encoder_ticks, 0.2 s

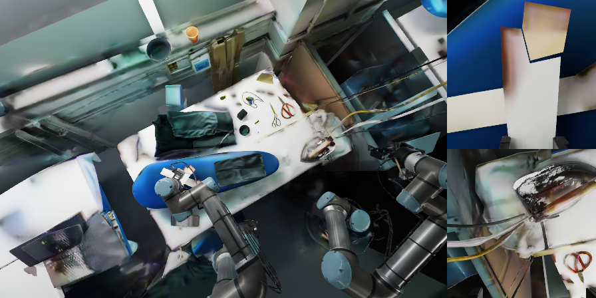R joints 44 -127 111 -96 -70 -42, 375 -367 426, 49 -2 -87, 0 100 -2, 88. L joints 111 -89 109 -109 -89 -115, 395 605 199, -1 2 -100, -69 -72 -1, 39. Camera 391 354 1364, 12 -3 -99, -22 -98 0
2552,599,3307,960,1251,1573,88,3311,1033,3283,803,1037,742,39

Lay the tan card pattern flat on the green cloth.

2552,599,3307,960,1251,1573,88,3308,1031,3284,802,1037,742,20
